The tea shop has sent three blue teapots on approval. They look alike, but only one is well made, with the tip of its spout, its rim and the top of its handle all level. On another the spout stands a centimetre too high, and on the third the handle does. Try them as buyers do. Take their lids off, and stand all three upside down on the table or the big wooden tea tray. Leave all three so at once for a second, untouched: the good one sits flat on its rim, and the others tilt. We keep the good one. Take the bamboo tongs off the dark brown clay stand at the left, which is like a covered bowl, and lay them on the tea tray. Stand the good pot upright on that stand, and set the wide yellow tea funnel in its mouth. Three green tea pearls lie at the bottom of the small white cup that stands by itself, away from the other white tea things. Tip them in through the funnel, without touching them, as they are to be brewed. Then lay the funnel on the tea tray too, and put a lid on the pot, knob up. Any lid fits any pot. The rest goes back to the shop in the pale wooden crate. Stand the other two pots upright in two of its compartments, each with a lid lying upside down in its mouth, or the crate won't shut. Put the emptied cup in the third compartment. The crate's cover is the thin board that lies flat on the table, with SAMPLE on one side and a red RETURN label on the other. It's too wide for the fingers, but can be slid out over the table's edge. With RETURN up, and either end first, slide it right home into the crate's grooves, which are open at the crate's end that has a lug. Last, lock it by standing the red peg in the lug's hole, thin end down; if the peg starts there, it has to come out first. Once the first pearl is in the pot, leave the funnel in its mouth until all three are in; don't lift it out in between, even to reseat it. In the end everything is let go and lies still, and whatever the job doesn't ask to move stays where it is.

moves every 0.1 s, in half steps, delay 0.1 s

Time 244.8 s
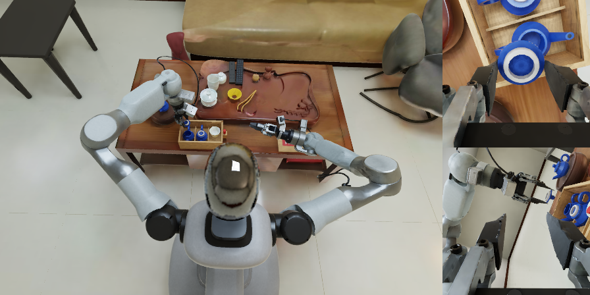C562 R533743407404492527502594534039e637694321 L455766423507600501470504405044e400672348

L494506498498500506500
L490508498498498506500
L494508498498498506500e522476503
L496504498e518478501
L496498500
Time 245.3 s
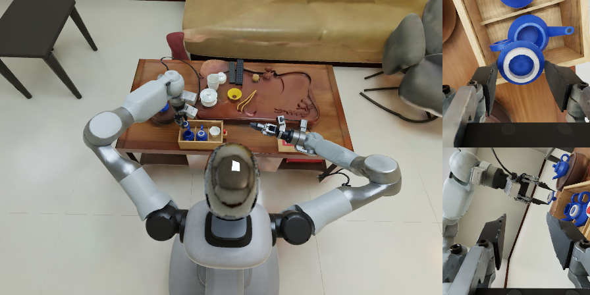C562 R533743407404492527502594534039e637694321 L454768423502600500470501405044e403670349

hold
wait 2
L509512484
L519524469
L515520471
L507524486
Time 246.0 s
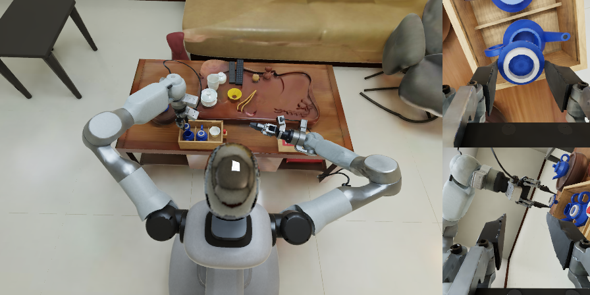C562 R533743407404492527502594534039e637694321 L455770420502600501470501405044e403669348

L502530496e510498508
L500536492e512498507
L500528494498500502500
L504518496
L502518498
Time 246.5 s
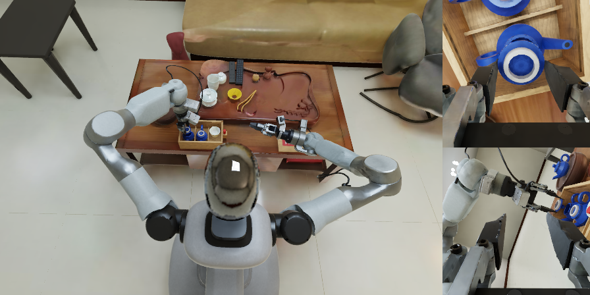C562 R533743407404492527502594534039e637694321 L456776419501600500470501405044e404669349

L500514498
L500514498
L502512498
L502514498
L500514498
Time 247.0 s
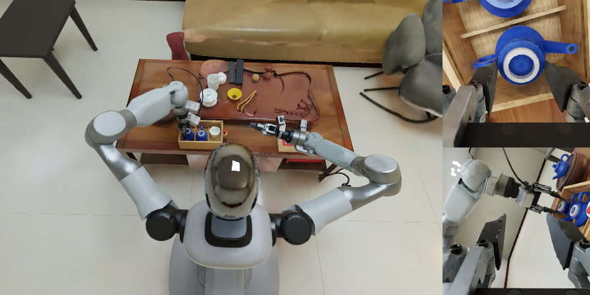C562 R533743407404492527502594534039e637694321 L456779419502600500470501404044e404670350

L500510498
L500506498500498500514
L500504498500500500514
L502502496498500500511
L502502496
